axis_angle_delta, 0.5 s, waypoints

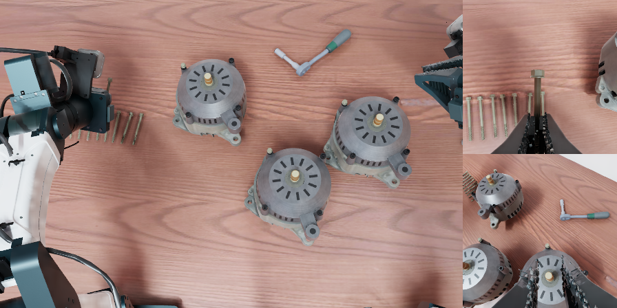R 343 -211 317, 52 65 -56, 72 -68 -12, 18. L 378 300 163, 62 -17 -77, -18 -98 6, 3. Camera -3 1 921, 35 8 -93, 5 -100 -7

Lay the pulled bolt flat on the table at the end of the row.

right position: -0.8 -2.2 -1.2; rotation: -0.57 -0.09 -0.81 6.6; gripper: 1.8
left position: 1.0 6.6 -2.6; rotation: 0.50 0.77 0.40 8.1; gripper: 0.0
